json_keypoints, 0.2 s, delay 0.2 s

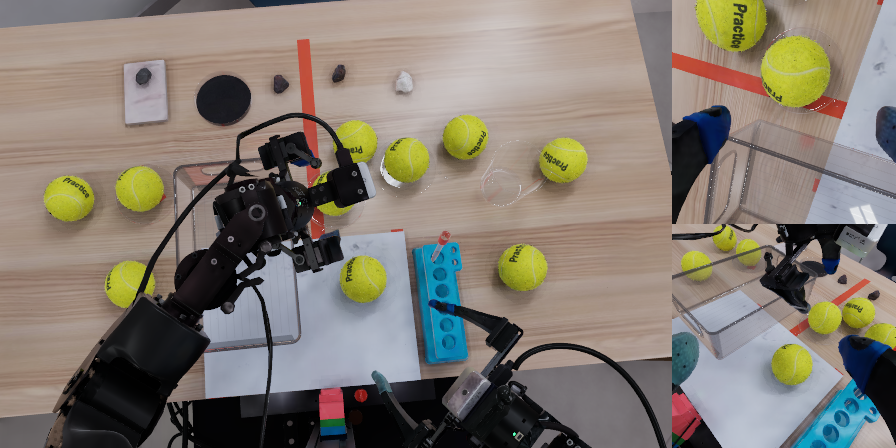R 133 -91 195, 71 66 -25, 70 -70 12, 92. L 327 -7 106, 31 -35 -89, -94 -22 -24, 92. Camera 128 -10 816, 22 -2 -97, -9 -100 0
{"right": {"points": [48.1, -170.0, 225.9, 93.6, -51.4, 188.7, 172.0, -130.0, 202.1]}, "left": {"points": [289.8, 35.3, 212.0, 274.0, -19.0, 92.3, 379.6, 6.0, 119.2]}}

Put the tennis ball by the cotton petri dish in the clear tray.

{"left": {"points": [301.9, 24.9, 206.7, 281.3, -24.8, 85.8, 388.3, -4.1, 110.7]}}
